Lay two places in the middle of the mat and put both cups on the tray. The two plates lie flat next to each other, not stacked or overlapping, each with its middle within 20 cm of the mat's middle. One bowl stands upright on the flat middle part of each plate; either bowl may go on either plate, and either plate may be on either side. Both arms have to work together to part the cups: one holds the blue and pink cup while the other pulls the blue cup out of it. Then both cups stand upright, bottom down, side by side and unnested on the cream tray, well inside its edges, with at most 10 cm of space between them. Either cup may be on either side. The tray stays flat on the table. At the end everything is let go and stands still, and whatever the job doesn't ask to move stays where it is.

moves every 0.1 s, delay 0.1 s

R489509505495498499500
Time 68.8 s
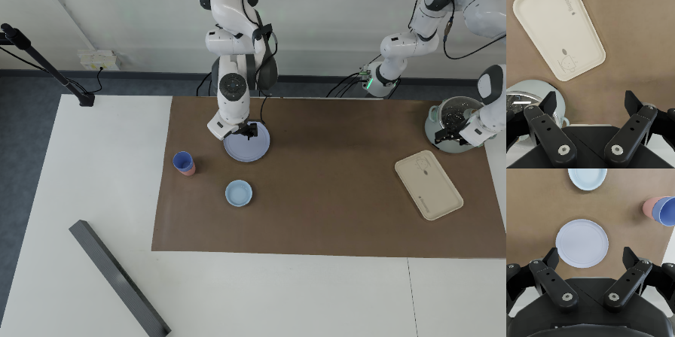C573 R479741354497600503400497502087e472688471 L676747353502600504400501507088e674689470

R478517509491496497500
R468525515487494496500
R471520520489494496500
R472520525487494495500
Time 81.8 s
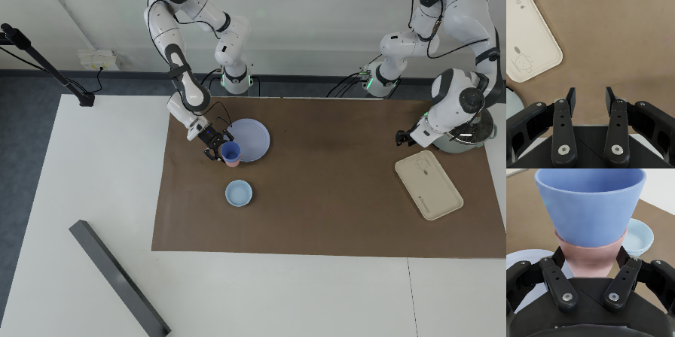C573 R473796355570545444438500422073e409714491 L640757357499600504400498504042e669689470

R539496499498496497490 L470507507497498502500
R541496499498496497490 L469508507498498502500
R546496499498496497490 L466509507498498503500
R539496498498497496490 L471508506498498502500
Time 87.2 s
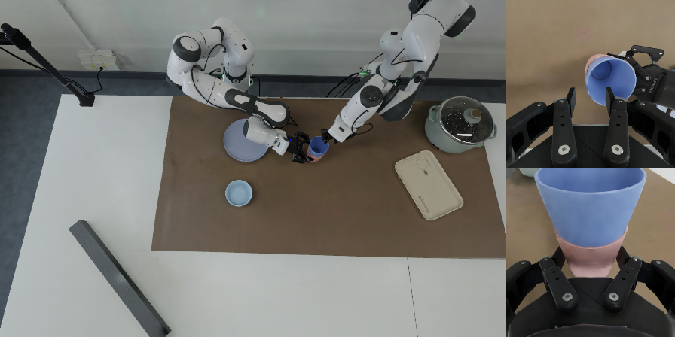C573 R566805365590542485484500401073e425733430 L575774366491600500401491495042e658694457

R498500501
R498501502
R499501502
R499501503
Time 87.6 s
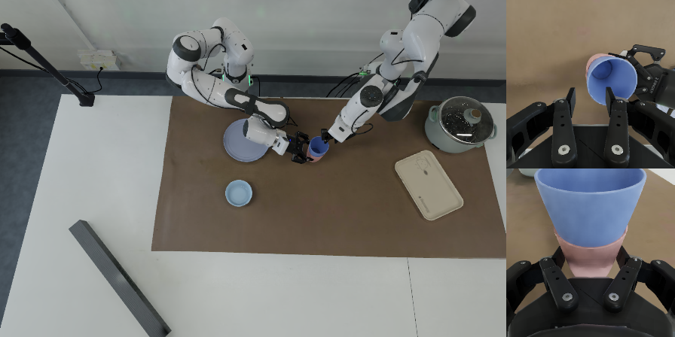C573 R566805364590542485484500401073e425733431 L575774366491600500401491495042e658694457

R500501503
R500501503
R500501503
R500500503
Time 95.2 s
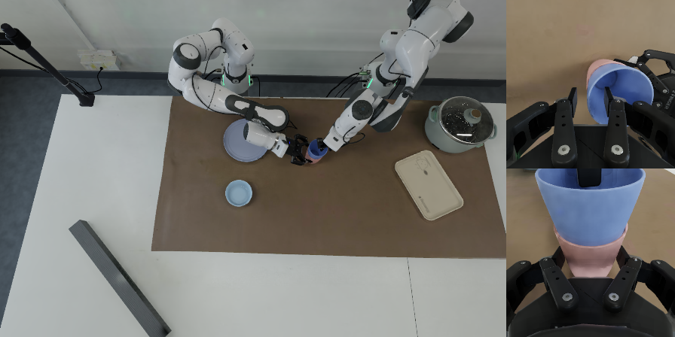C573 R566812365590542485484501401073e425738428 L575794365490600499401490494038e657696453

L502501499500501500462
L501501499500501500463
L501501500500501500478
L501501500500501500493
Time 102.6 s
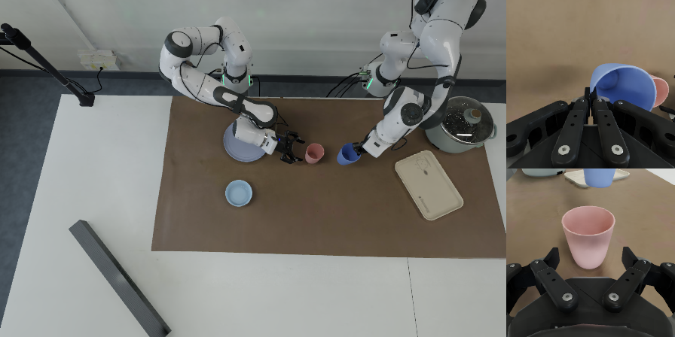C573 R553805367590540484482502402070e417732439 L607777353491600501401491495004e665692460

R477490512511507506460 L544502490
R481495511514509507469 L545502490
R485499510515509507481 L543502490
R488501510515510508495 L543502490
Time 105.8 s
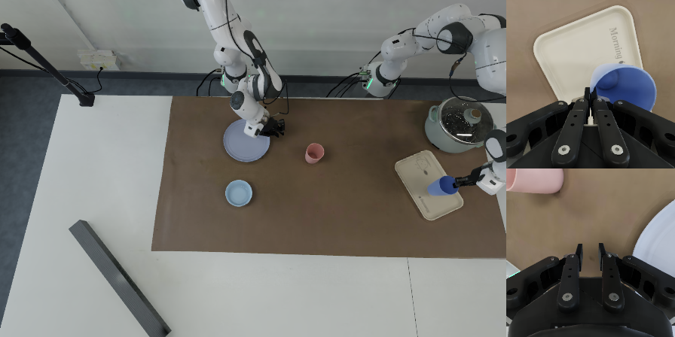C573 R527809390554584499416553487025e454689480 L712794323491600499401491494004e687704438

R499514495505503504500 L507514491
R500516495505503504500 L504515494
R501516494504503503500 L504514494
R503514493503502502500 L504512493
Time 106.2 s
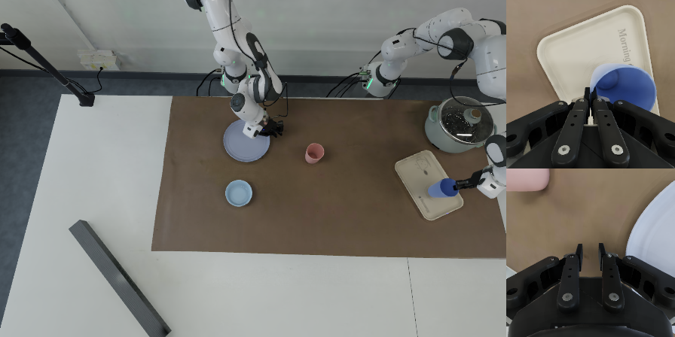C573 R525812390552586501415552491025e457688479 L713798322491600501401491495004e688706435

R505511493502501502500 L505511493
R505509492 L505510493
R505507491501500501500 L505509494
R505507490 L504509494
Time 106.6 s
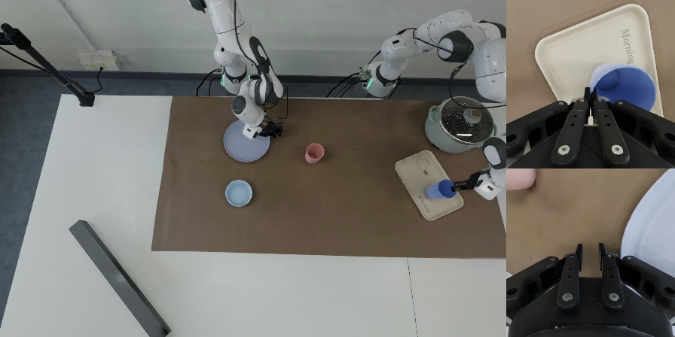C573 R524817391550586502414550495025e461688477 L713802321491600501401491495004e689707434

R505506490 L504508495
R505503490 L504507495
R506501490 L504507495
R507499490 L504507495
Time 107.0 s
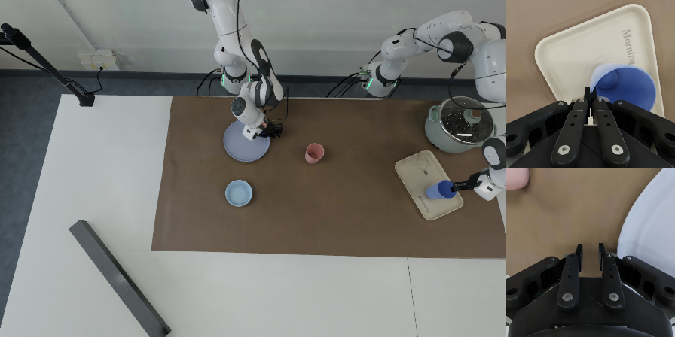C573 R524819391550587503413550496025e463688475 L714802321491600501401491495004e689707434

R507498490 L504507495
R506498490 L504507495
R505499492 L503507495
R503500495 L503506495
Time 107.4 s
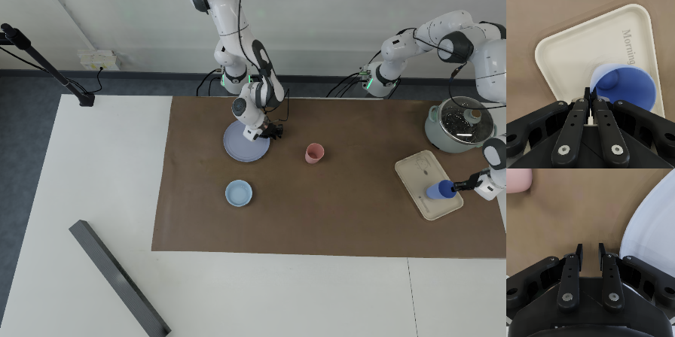C573 R525818389550586502414550495025e464688475 L714802321490599501401490495004e689707434

R502501498 L503506495
L503506495
L503506495
L503506495
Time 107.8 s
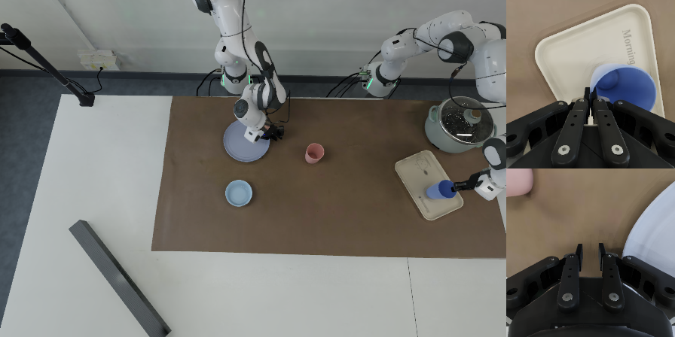C573 R526819389549587503413549495025e466688474 L714802321490599501401490495004e689707434

L503506495
L503506495
R500498501 L503506495
R500498501 L503506495
R500498501 L503506495
R500498501 L502506495
R500498501 L502506495
R500498501 L502506495
R500498501 L503506495
R500498501 L502506495
R500498501 L502506495
L502506495
L502506495
L502506495
L502506495
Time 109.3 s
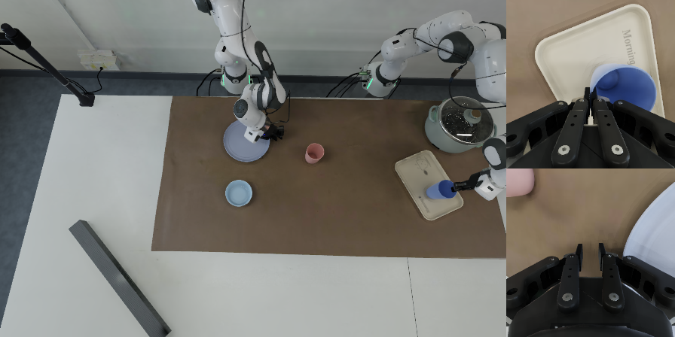C573 R526818388550587503414550495025e466688474 L714802321490599501401490495004e689707434

R499501501 L502506495
R499501502 L502506495
R499502502 L502506495
R499501502 L502506495
L502506495
L502506495
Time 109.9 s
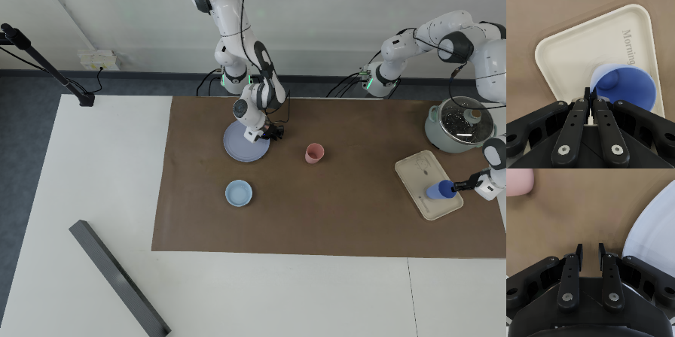C573 R526818389550586503414550495025e465688474 L714802321490599501401490495004e689707434

L502506495
L502506495
L502506495
L502506495
R500503499 L502506495499500500532
R500505499 L502506495499500500532
R500506499 L502506495499500500532
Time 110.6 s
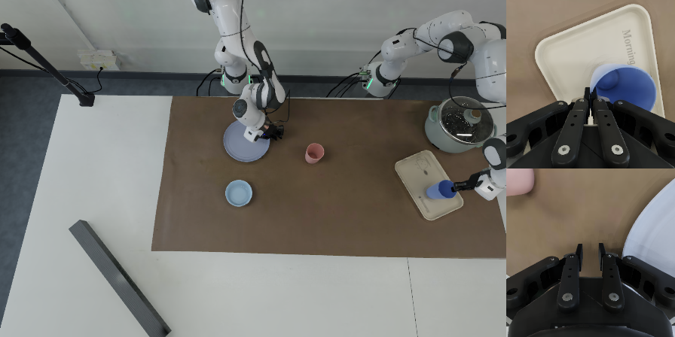C573 R526818389550586503414550495025e465688474 L714802321490600500401490495010e689708434

R500500500 L500500500500500500520
R500500500 L500500500500500500507
L500496500
L499496500
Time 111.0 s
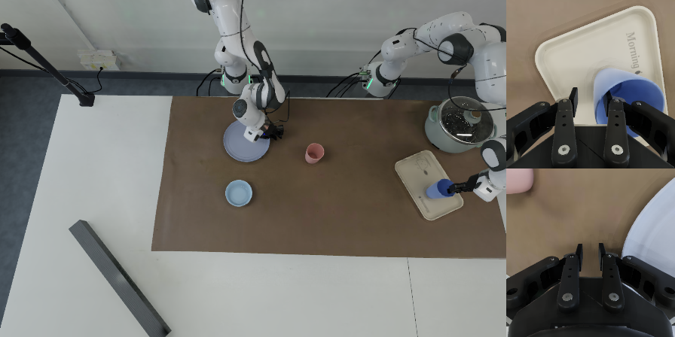C573 R526818389550586503414551494025e465688474 L715805320490600500401490494036e690709433

L499496501
L499495501
L499495501
L499495501
R499494497 L499480501
R499487494 L499465501
R499481492 L500452502
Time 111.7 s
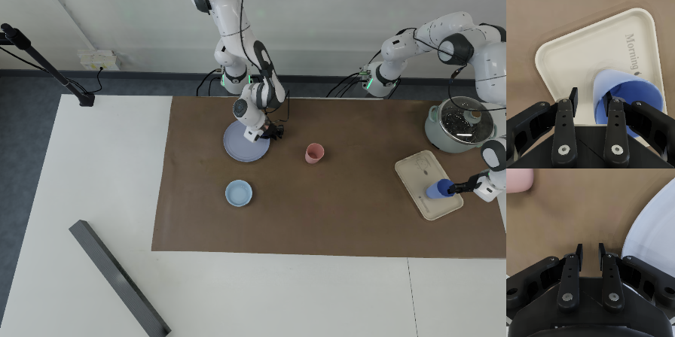C573 R525818389549587503413549493025e464688475 L715803319490599499401490495036e690708433

R500481492 L499455505
R499486493 L485468511
R497491496 L471483516
R495496498503502500500 L458493520
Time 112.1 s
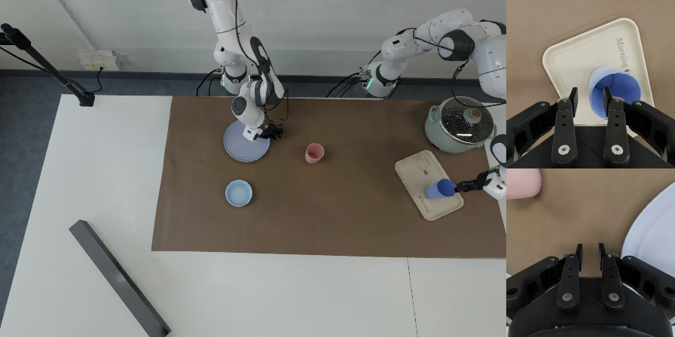C573 R524813387550587501414550493025e461688477 L712792319490599497401490496036e689706435

R496498499503501500500 L465497521503498499500
R496499500503501500500 L464497523502498499500
R496499500503501500500 L464496524501498498500
R494499501503500500500 L459496525
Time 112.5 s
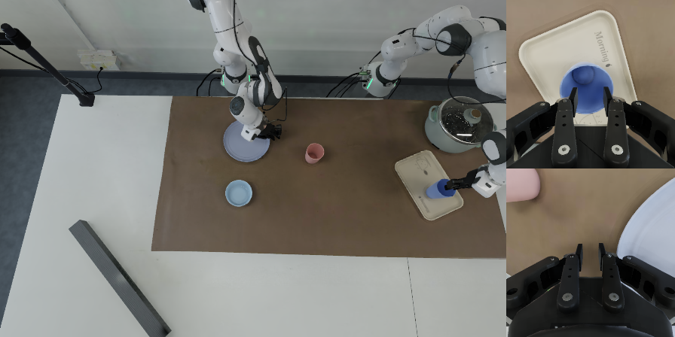C573 R522813387550587501413550494025e460688477 L701792322489599499401489497036e685703438

R496499501503500500500 L468496522501498498500
R495499501 L467496523501498498500
R494499501 L466496523500497498500
R492499501 L461497524500497498500
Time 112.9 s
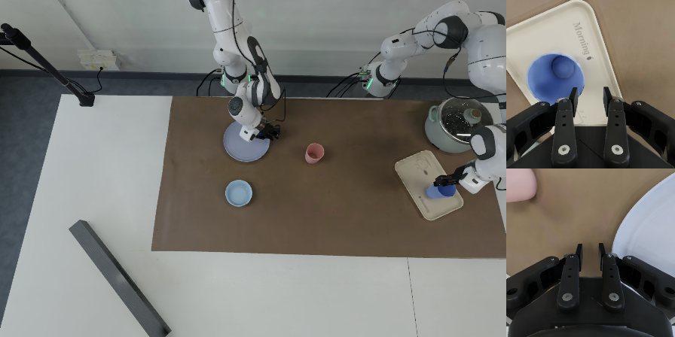C573 R520813387549587501413549494025e460688477 L690791325489599500401489497036e682700442

R493499501 L469497522500498498500
R493499501 L468497523
R492499502 L466496523500498498500
R490500502 L461496524500497498500
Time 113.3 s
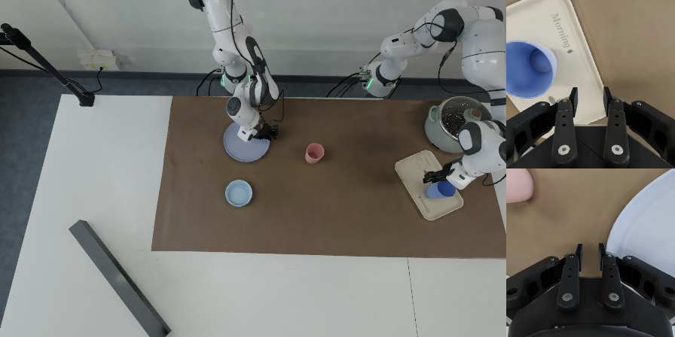C573 R518813386549587501413549495025e459688478 L680791328489599500401489497036e679698446

R492500502 L470497520500497498500
R492500502 L468497521500497498500
R492501503 L467497522500498498500
R490501503 L461497523
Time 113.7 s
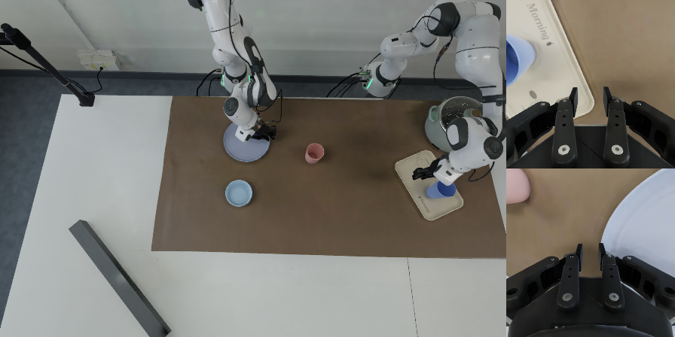C573 R516813386549587501413549496025e459688478 L669790332489599500401489497036e676696449

R492501503 L470496520
R491500503 L469496520500497498500
R491500503 L468496521499497498500
R490501503 L463496522499497498500
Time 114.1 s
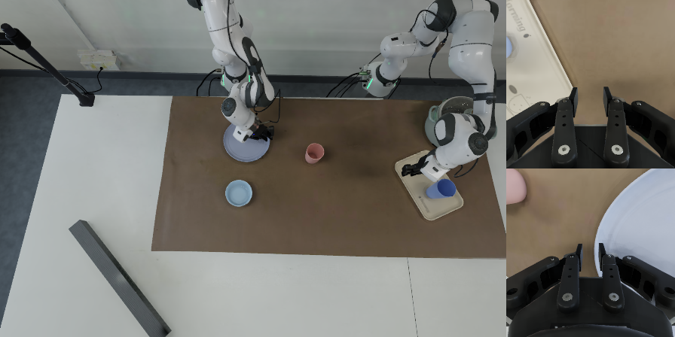C573 R513814386549587501413549497025e458688478 L656790336489599500401489497036e674694452

R492501503501498498500 L472497520
R483492503501498498500 L470497521
R475482503501498498500 L469497521
R468473502502499497500 L463496522
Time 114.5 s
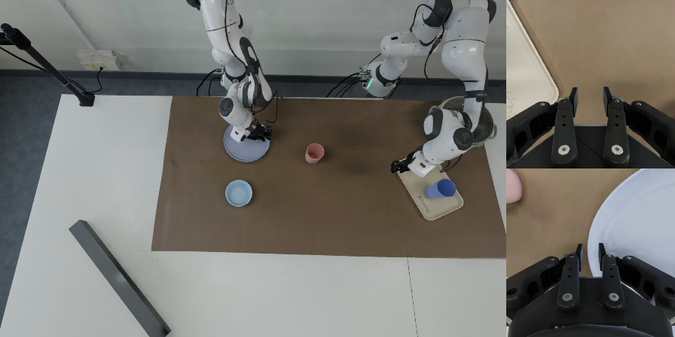C573 R509813386548588501412548495025e456688480 L646790340489599500401489497036e671693454

R477475502502500496500 L472497519
R474479500502501494500 L471496519
R470486500502500492500 L469497520
R462492499503499491500 L464496521
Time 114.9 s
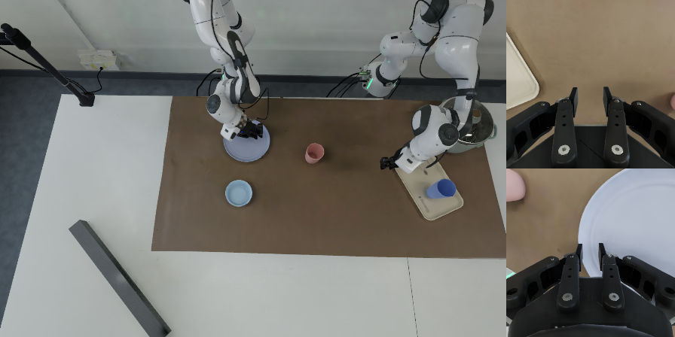C573 R501807386551586501414551495025e450689485 L636789343489599500401489497036e670693456

R469496498502499493500 L473497518
R467495497502499492500 L472497518
R467495496502498491500 L470497519
R461494495501498489500 L465497520499498498500
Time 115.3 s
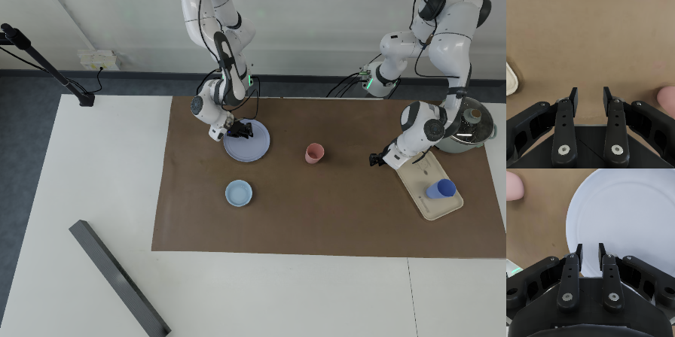C573 R490807386557582502418557496025e447690487 L625789346489599500401489497036e668693457

R470494493501499492500 L474497517499498498500
R468495491501500492500 L473497517499498497500
R467496491501499492500 L472497517499498497500
R460498490501499491500 L466496518499498497500
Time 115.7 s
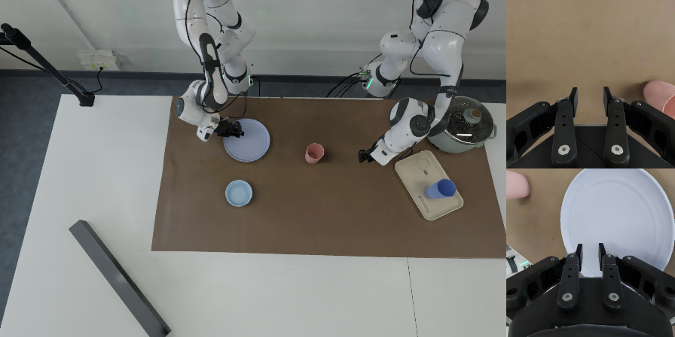C573 R479805387565576502424565496025e444691487 L613789350488599501401488497036e666693458

R468499489501499494500 L475496514499498497500
R465499487501499495500 L473496513499498497500
R469497486501499496500 L471496512498498497500
R471498485 L478496508498498497500
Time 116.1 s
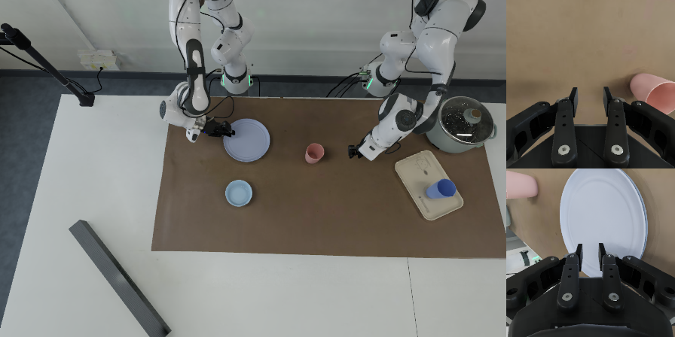C573 R468805388574567503433575498025e445691481 L602788356488599501401488496036e664693458

R464495484499498499500 L472496509498498497500
R475490484e481508492 L482497505499498498500
R469488487498498495500 L475497506499498498500
R463486487499499491500 L468497507499498498500
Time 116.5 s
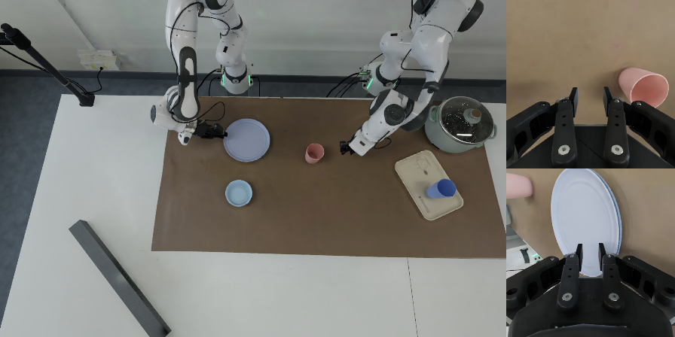C573 R460807387573568505432574498025e444692476 L595788359488599501401489497036e662693459

R459486487499500488500 L462498508499498498500
R467486485499501488500 L468499505499498498500
R476494485499501490500 L471500503
R483501485500501494500 L476500501500498497500
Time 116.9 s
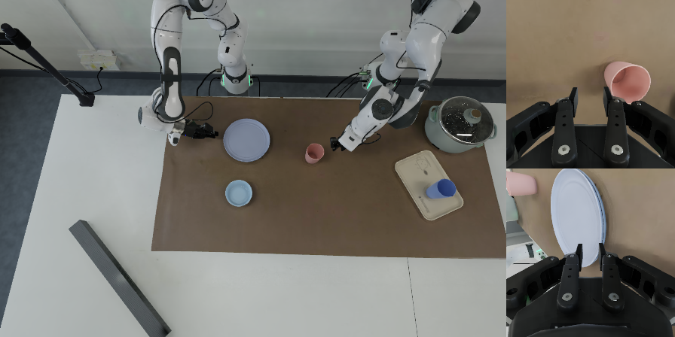C573 R449807387579561504439579496025e431698477 L584787363488599500401488496036e660693458

R487504486501500496500 L479500500500498497500
R489504486 L481500501
R488503485 L485500501
R488501485 L488500501
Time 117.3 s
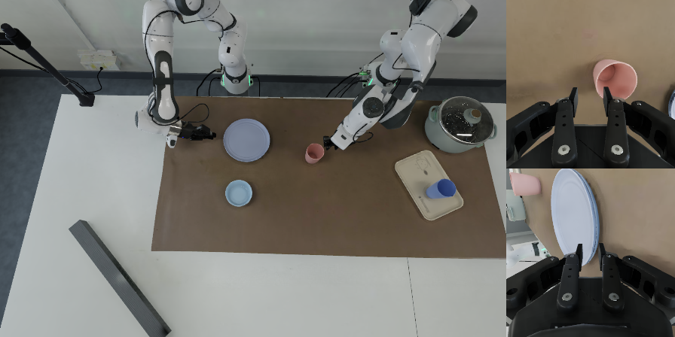C573 R448811387582557505443582497025e423703477 L578787364488599500401488496036e659694456

R487500485 L490499501500499497500
R486500485 L491499501500499497500
R486501485 L492499501500498497500
R486502484499502501500e488510496 L492499501500498497500
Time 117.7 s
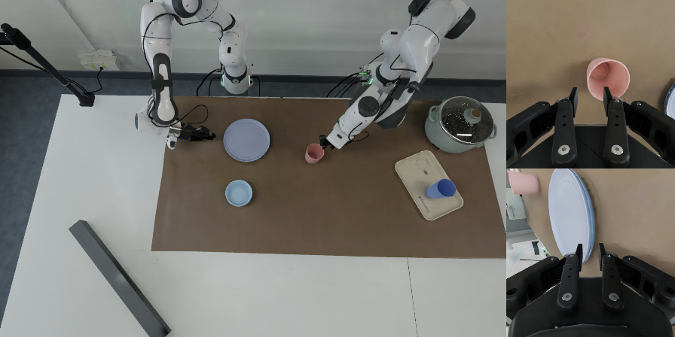C573 R447812387582557506443582497025e421705477 L575787365488599500401488497036e658695455

R487500484e490509496 L494499500500498497500
R489497484 L497500500500498497500
R489495484 L499500499500498497500
R489495485 L500500499500498497500
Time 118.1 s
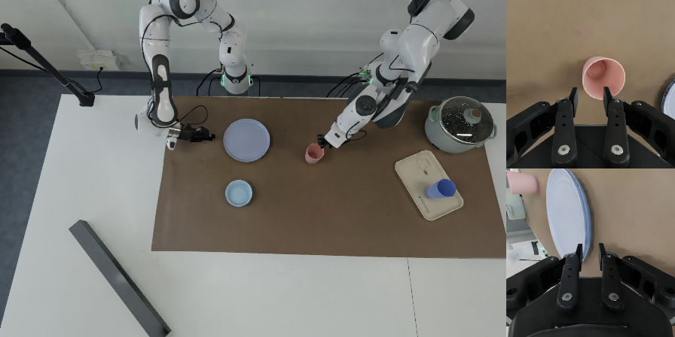C573 R447814387583556506444583496025e419706477 L573787365488599500401488497036e657695455

R488495485 L500500498500498497500
R488495486 L500500498500498497500
R491495488 L500500499
R495497492
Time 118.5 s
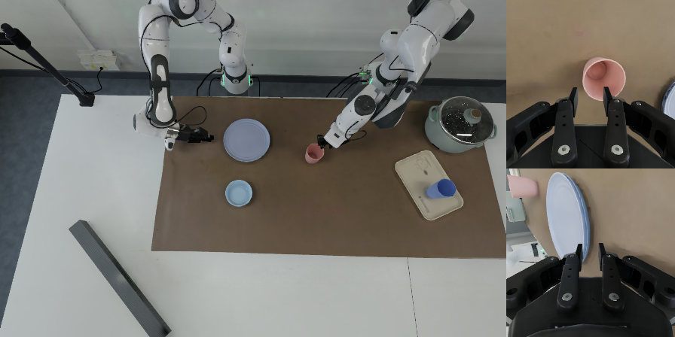C573 R444813384582557504443582497025e418706476 L573787365490599499401489495036e657695455

R498498496
L502499499
L502499500
R501499502
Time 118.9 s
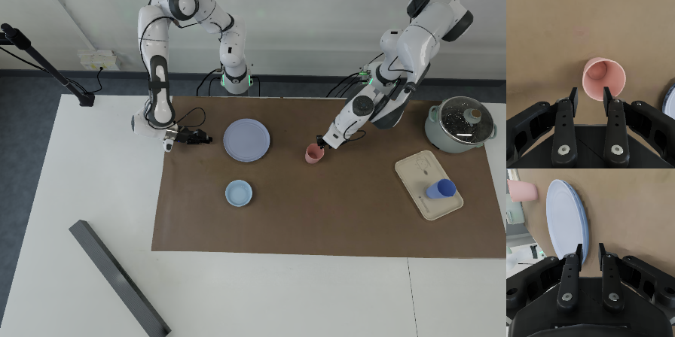C573 R444813382582558504442582497025e418707476 L573787365490600500401490495036e657696454

R501499502
R501499502
R501499502
R501499502
R500499502
hold
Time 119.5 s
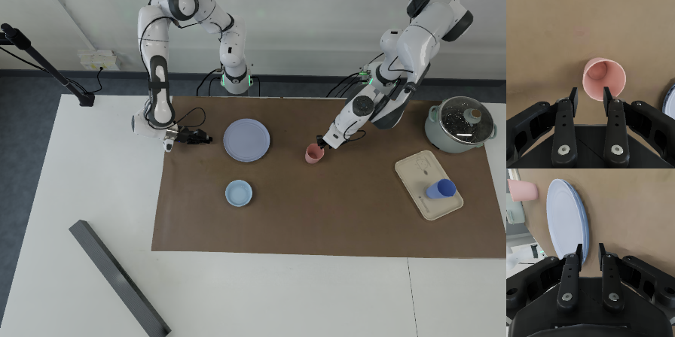C573 R444812383582557504443582497025e418707476 L573787365491600500401491495036e657696454

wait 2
R511490501 L502510502
R522481502 L503521503
R534478502500500502500 L503531504
R543480505501501504500 L502538503
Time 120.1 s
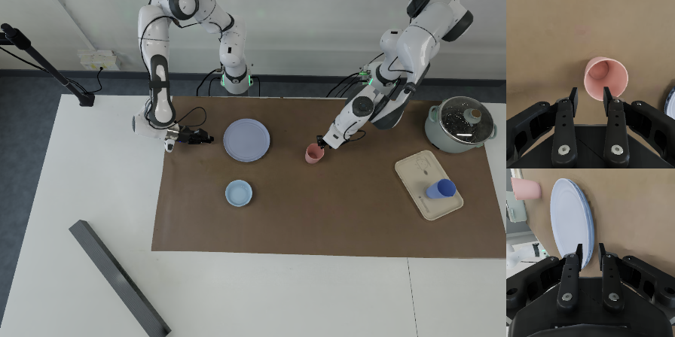C573 R448808382583556505444583495025e420705476 L574789365491600501401491495036e656696453

R547490509501502508500 L500542501
R548500511502502511500 L499544500
R547509512502503513500e564464501 L499534499
R545514512502503514500e566467500 L498524499
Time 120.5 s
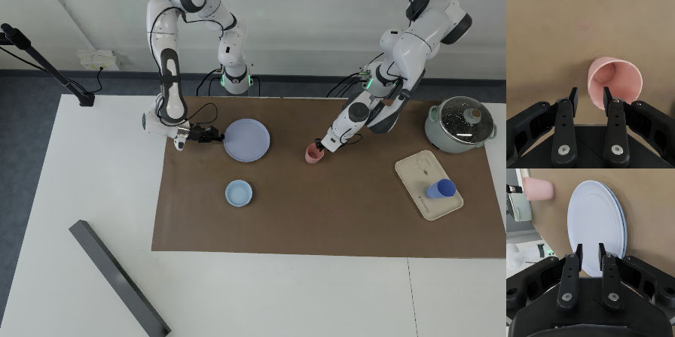C573 R461802382582557505443582494025e428699478 L575799366492600501400492495036e656697452

R544517512501504514500 L498513498
R542519512502504513500 L498507498
R540521512502504513500 L499504498
R540522511502504512500 L499504499
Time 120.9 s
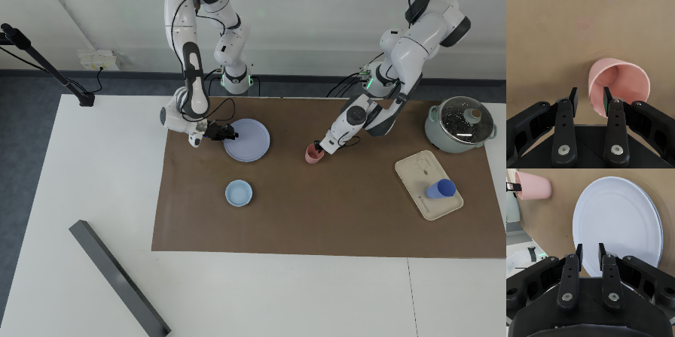C573 R476801383575566505434575492025e441693480 L574803366492600501400492495036e655698450

R542520510502504510500 L499504499498500501464
R543519510501504509500 L499504499498500501464
R545517510501504508500 L499504499499500501465
R546515511501504508500 L500503500499499500480
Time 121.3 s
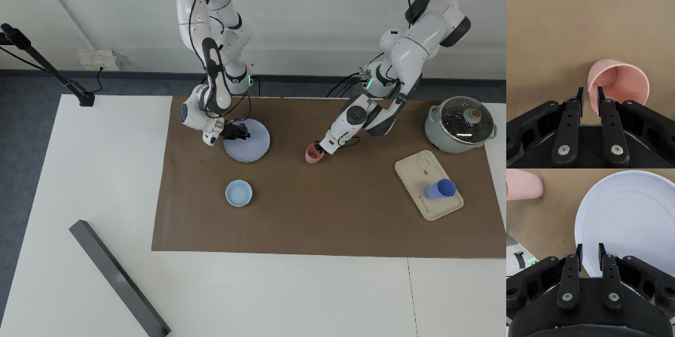C573 R491803384566575505425566493025e447690482 L574804366491600500401491495005e655698450

R546513512501504507500 L500501500500499500495
R545513513500503507500
R543514514500503507500
R543515514501502508500
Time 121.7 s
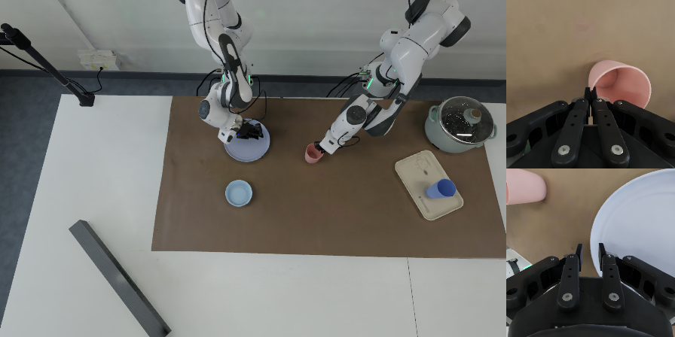C573 R506803384560580503420560494025e449689483 L574804366491600500401491495004e655698450

R544516514501502508500 L500491500
R544517514501502509500 L500481500
R537526513501502509500 L500468500
R527533512501502508500 L500458500
